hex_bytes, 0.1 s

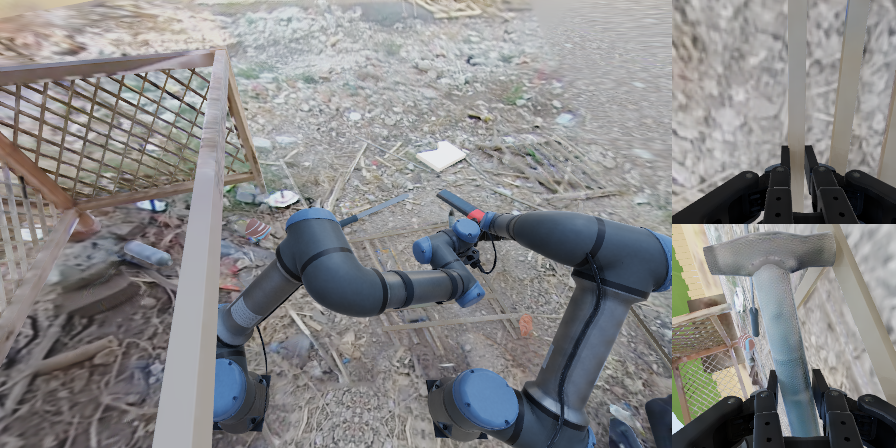R 485 868 691, -93 32 19, 26 93 -26, 30. L 378 906 491, 1 100 0, 18 0 -98, 14. Camera 920, -1 76 65, 100 1 0

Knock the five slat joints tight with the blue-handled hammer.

800800800800800800FFE800800800800800800FFF
